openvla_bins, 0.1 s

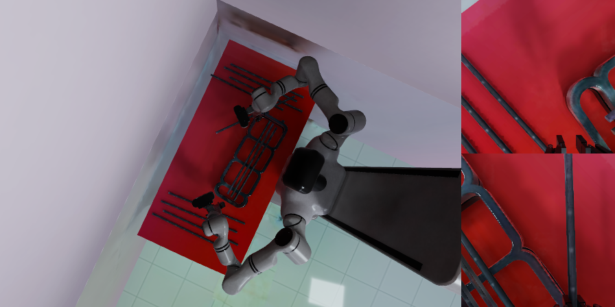R 118 -192 1235, 1 4 100, -42 -91 4, 11. L -70 255 1215, -2 -3 100, 90 -43 1, 22. Camera 1326, 0 -4 -100

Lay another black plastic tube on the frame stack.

123 150 127 128 127 110 0 113 145 128 129 125 108 88
